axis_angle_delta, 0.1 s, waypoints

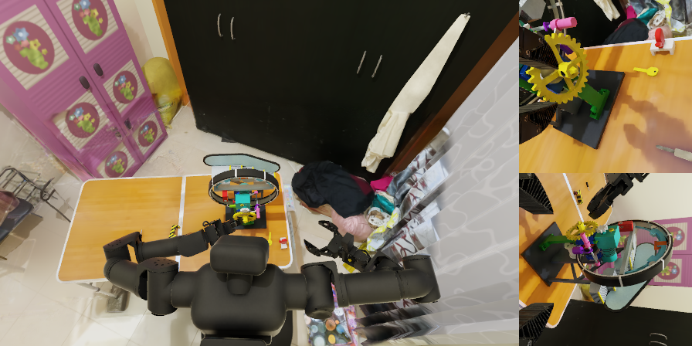R 301 -275 328, 61 75 -26, 77 -64 0, 105. L 363 58 244, 55 -30 -78, -16 88 -44, 42. Camera -142 -42 1521, 52 -1 -85, 2 -100 2

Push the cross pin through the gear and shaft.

right position: 0.0 0.1 0.0; gripper: 10.5
left position: -0.6 2.6 -1.1; rotation: -0.65 0.14 0.74 7.6; gripper: 4.1
